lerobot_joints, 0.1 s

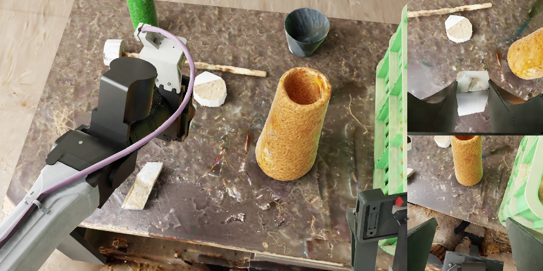R joints 9 44 89 -75 -1 -1, 154 -203 368, 85 15 -50, 18 -98 0, 87. L joints -24 80 61 -13 3 -7, 372 48 197, 75 -39 -54, -39 -91 13, 32. Camera -3 -17 868, 44 4 -90, 2 -100 -3
{"right_j1.pos": 8.9, "right_j2.pos": 44.4, "right_j3.pos": 89.0, "right_j4.pos": -74.9, "right_j5.pos": -1.3, "right_j6.pos": -0.8, "right_grip.pos": 100, "left_j1.pos": -24.1, "left_j2.pos": 80.3, "left_j3.pos": 61.1, "left_j4.pos": -13.2, "left_j5.pos": 2.7, "left_j6.pos": -6.9, "left_grip.pos": 37}

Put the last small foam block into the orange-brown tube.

{"right_j1.pos": 8.9, "right_j2.pos": 44.4, "right_j3.pos": 89.0, "right_j4.pos": -74.9, "right_j5.pos": -1.3, "right_j6.pos": -0.8, "right_grip.pos": 100, "left_j1.pos": -30.4, "left_j2.pos": 72.1, "left_j3.pos": 56.2, "left_j4.pos": -4.3, "left_j5.pos": 0.5, "left_j6.pos": -8.0, "left_grip.pos": 0}
